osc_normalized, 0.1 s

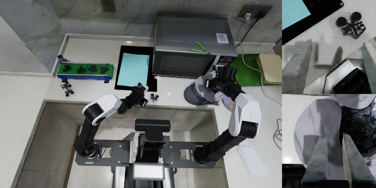R 395 -363 192, 64 -3 -77, -4 -100 0, 23. L 336 26 90, 59 -48 -65, -63 -78 0, 65. Camera -105 49 970, 46 0 -89, 3 -100 2

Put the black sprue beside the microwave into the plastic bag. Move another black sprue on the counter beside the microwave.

[-0.018, 0.059, -0.005, 0.000, 0.003, 0.035, 0.52, 0.006, 0.094, -0.004, 0.003, -0.002, 0.045, -0.28]
